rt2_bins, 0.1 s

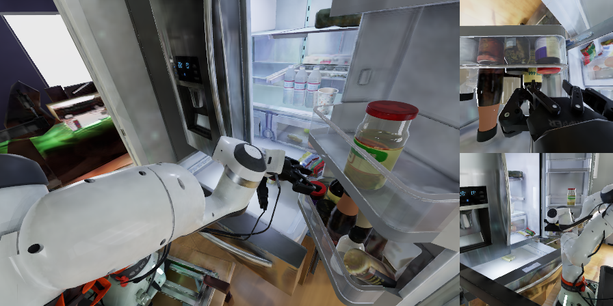R 342 -537 425, 32 -82 -47, 93 36 1, 73. Camera -153 -471 863, 75 34 -57, 35 -93 -9

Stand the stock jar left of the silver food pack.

0 128 128 128 128 128 128 46
